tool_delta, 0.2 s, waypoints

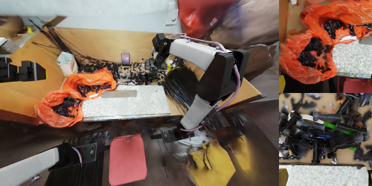R 140 396 467, -4 92 40, 100 0 9, 94. L -390 242 196, -9 89 45, 98 0 19, 94. Camera 550, 7 85 53, 100 -8 0

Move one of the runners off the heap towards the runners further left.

R513491509499502503500
